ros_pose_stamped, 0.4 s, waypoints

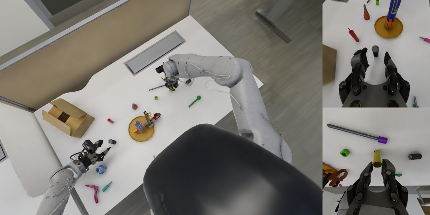R 497 -303 68, 1 0 -100, -8 -100 0, 25. L 424 232 105, 19 -84 -50, -97 -22 0, 44. Camera 189 17 1007, 24 -18 -95, -61 -79 0
right_pose: {position: {x: 0.4966, y: -0.3030, z: 0.0679}, orientation: {x: -0.999, y: 0.038, z: -0.006, w: 0.001}}
right_gripper: {position: 0.0250}
left_pose: {position: {x: 0.4237, y: 0.2315, z: 0.1051}, orientation: {x: 0.677, y: -0.540, z: 0.392, w: 0.311}}
left_gripper: {position: 0.0438}

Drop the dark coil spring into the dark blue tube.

right_pose: {position: {x: 0.4965, y: -0.3033, z: 0.0679}, orientation: {x: -0.999, y: 0.038, z: -0.005, w: 0.001}}
right_gripper: {position: 0.0074}
left_pose: {position: {x: 0.4328, y: 0.2049, z: 0.0830}, orientation: {x: 0.670, y: -0.550, z: 0.387, w: 0.314}}
left_gripper: {position: 0.0445}
